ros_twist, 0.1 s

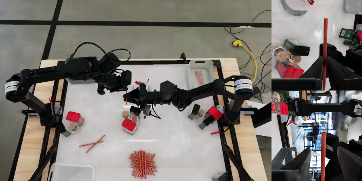R 45 61 224, 1 100 -3, 0 3 100, 33. L 85 65 231, -1 -62 -79, 0 -79 62, 4. Camera -305 13 1049, 42 0 -91, 0 -100 -1

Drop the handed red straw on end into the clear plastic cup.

right_twist: {linear: {x: 0.000, y: 0.000, z: 0.000}, angular: {x: 0.00, y: 0.00, z: 0.00}}
right_gripper: {position: 0.030}
left_twist: {linear: {x: 0.005, y: -0.004, z: 0.000}, angular: {x: 0.00, y: 0.00, z: 0.00}}
left_gripper: {position: 0.000}
